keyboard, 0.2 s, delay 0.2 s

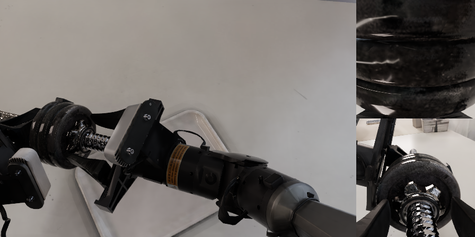R -124 479 231, -90 24 36, 38 2 93, 60. L -209 508 271, 41 32 85, 10 91 -40, 23. Camera 647, 0 88 48, 100 0 0

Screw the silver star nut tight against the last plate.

R> x1 L> x23
